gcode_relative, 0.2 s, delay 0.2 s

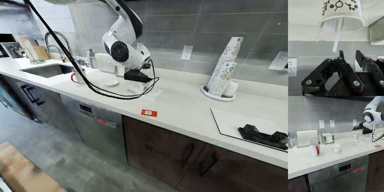R 774 -186 179, 91 12 -39, -13 99 1, 34. Camera 162 -456 359, 78 32 -53, 40 -91 4

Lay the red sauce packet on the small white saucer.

G91 G1 X-26.4 Y-5.5 Z10.6 A-1.3 B0.5 C1.3 S74.4
